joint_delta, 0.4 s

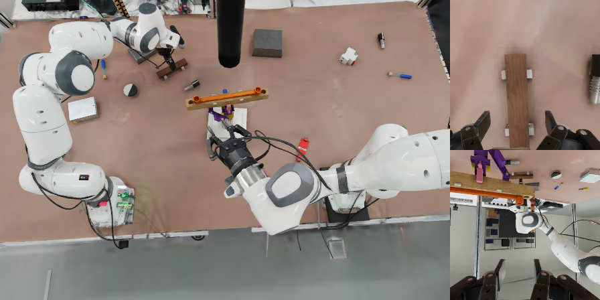R joints 65 -19 34 -135 -79 116 -64, 109 22 469, 88 43 -20, -45 89 -3, 40. L joints -6 42 -20 -94 16 135 30, 631 251 60, 1 -3 -100, -89 -46 1, 74. Camera -177 11 1164, 29 -1 -96, -6 -100 0

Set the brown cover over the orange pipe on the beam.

R500501500501500500500501 L475537521532514496475501
